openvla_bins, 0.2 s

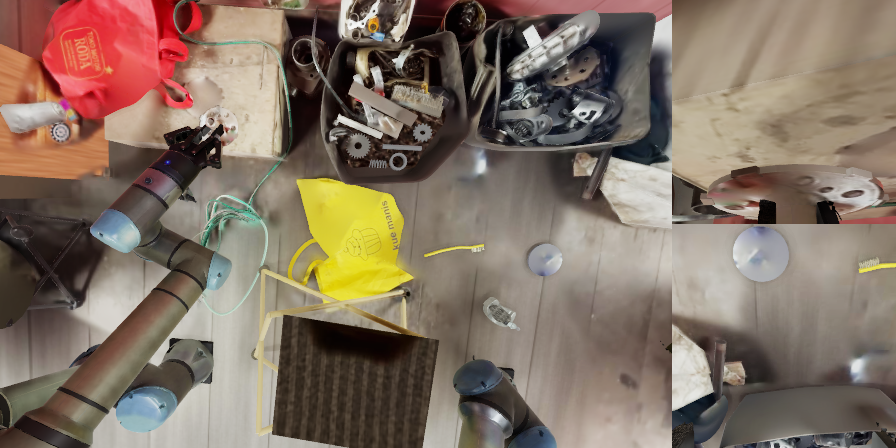R 555 185 434, 9 -57 81, -99 -10 4, 88. L -284 -221 669, 36 -79 49, -91 -42 -1, 22. Camera 864, -3 10 -99

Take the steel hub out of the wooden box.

128 128 128 128 128 128 255 208 135 113 127 120 173 0
